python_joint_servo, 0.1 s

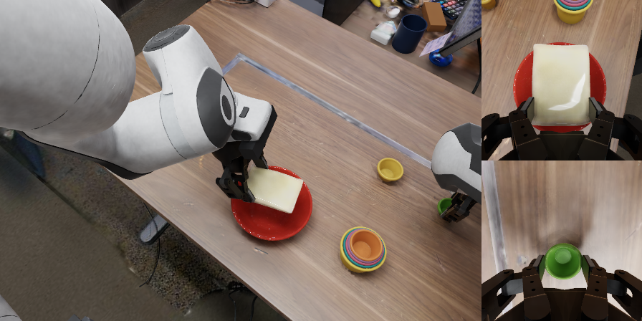R joints 4 43 8 -93 -9 134 61, 675 -121 42, -2 -1 -100, -100 1 2, 46. L joints -3 -1 4 -150 -48 146 71, 437 210 117, 11 -41 -90, -96 -28 2, 63. Camera 139 20 782, 41 31 -86, 62 -79 1
right.servo_j([0.072, 0.747, 0.137, -1.615, -0.149, 2.336, 1.071])
right.gripper.move(0.046)
left.servo_j([-0.046, -0.017, 0.075, -2.623, -0.832, 2.547, 1.234])
left.gripper.move(0.063)

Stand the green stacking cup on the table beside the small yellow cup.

right.servo_j([0.075, 0.768, 0.132, -1.594, -0.132, 2.351, 1.051])
right.gripper.move(0.034)
left.gripper.move(0.045)
